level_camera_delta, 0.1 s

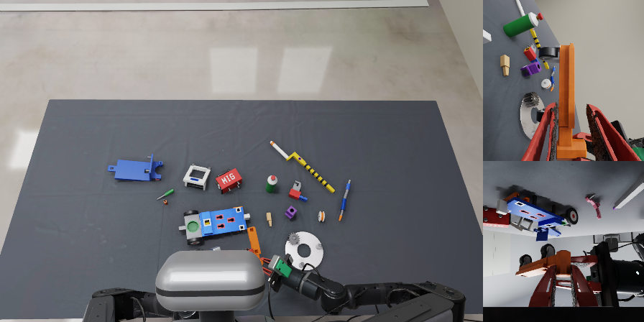R 83 1044 167, -79 40 46, -51 -1 -86, 18. L 41 1035 198, 69 11 72, 33 -93 -18, 27. Camera 1208, 2 89 45, 100 -2 0

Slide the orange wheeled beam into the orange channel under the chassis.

R500500500500500500483 L496502498500500501501
